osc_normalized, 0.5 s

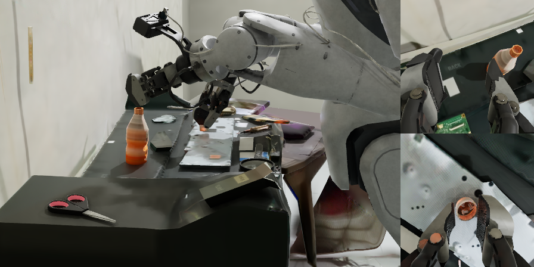R 330 -102 90, 36 34 -87, 62 -78 -5, 23. L 421 194 243, 84 -34 -42, -35 -93 5, 43. Camera 165 1321 511, 12 -95 -30, -99 -12 0

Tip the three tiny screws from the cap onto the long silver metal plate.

[0.000, 0.066, 0.268, 0.328, 0.228, -0.025, 0.79, -0.163, -0.202, 0.003, -0.119, -0.183, -0.205, 0.31]
